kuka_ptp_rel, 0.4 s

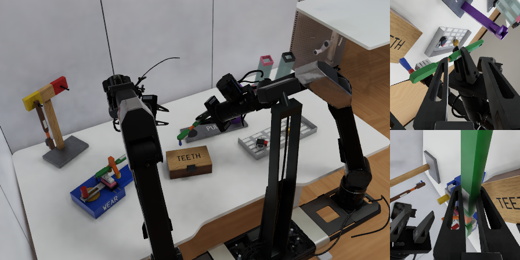R joints 50 112 -82 5 -11 103, 348 33 139, 64 49 -60, -54 -27 -79, 15. L joints -8 111 -102 50 -49 -62, 374 143 179, 18 -79 -59, 56 -41 72, 35. Camera -504 504 922, 68 -36 -65, -48 -88 -1

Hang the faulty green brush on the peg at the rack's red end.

R: PTP_REL {A1 2.59, A2 -2.70, A3 8.01, A4 -5.81, A5 8.73, A6 -9.26}
R: GRIP(0.0)
L: PTP_REL {A1 -1.42, A2 0.95, A3 -1.25, A4 8.81, A5 -1.88, A6 19.14}
L: GRIP(36.5)
